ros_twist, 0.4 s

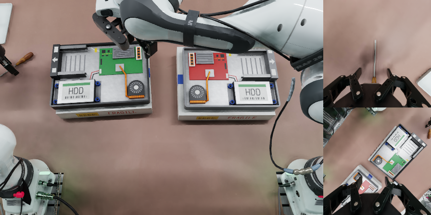R 363 90 360, 0 -1 -100, 71 70 -1, 74. L 495 712 11, 0 0 -100, 72 69 0, 84. Camera -95 19 1042, 35 0 -94, 0 -100 0

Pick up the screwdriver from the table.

right_twist: {linear: {x: 0.001, y: 0.000, z: 0.000}, angular: {x: 0.00, y: 0.00, z: 0.00}}
right_gripper: {position: 0.075}
left_twist: {linear: {x: 0.000, y: -0.001, z: 0.000}, angular: {x: 0.00, y: 0.00, z: 0.00}}
left_gripper: {position: 0.084}
